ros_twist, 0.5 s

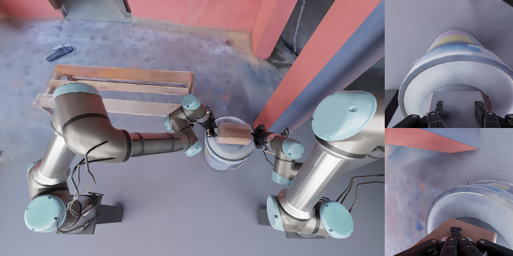R 414 -338 436, 57 21 -80, -82 6 -57, 1. L 432 -132 425, -3 -45 -89, 100 -6 -1, 49. Camera 2 -10 1339, 44 1 -90, 2 -100 0

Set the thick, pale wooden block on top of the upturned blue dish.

right_twist: {linear: {x: 0.000, y: -0.013, z: -0.002}, angular: {x: 0.00, y: 0.00, z: 0.00}}
right_gripper: {position: 0.000}
left_twist: {linear: {x: 0.001, y: 0.011, z: -0.003}, angular: {x: 0.00, y: 0.00, z: 0.00}}
left_gripper: {position: 0.049}
